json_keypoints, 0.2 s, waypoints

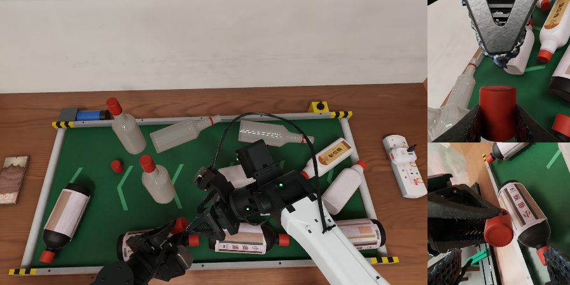R 224 11 234, -16 85 -51, 76 -22 -61, 69. L 208 61 212, 76 -55 -34, -63 -48 -62, 28. Camera 78 -37 843, 48 1 -88, -1 -100 -2
{"right": {"points": [243.9, -90.9, 294.6, 190.7, 20.4, 261.0, 258.0, 0.9, 206.7]}, "left": {"points": [117.4, 127.4, 253.2, 193.5, 49.4, 197.6, 223.4, 72.2, 226.9]}}

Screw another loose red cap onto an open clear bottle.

{"right": {"points": [242.7, -77.7, 292.1, 189.7, 33.6, 258.3, 256.7, 14.6, 204.8]}, "left": {"points": [117.6, 127.6, 254.8, 202.5, 56.5, 207.6, 215.0, 66.1, 219.9]}}
